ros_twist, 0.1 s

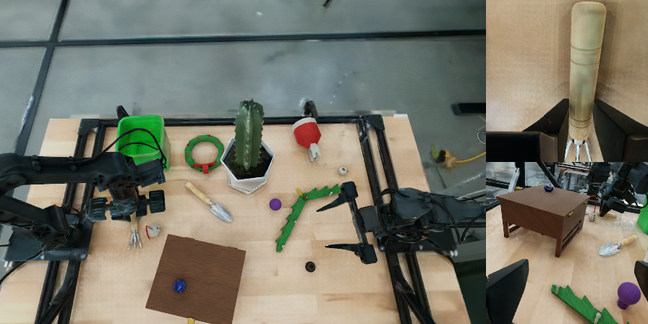R -17 -219 145, -12 96 -23, 98 16 13, 80. L 46 288 20, -26 10 -96, 16 -98 -15, 16. Camera -149 -7 843, 40 -2 -91, -3 -100 1

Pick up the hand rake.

right_twist: {linear: {x: 0.000, y: 0.000, z: 0.000}, angular: {x: 0.00, y: 0.00, z: 0.00}}
right_gripper: {position: 0.080}
left_twist: {linear: {x: -0.010, y: -0.002, z: -0.004}, angular: {x: 0.00, y: 0.02, z: 0.00}}
left_gripper: {position: 0.003}
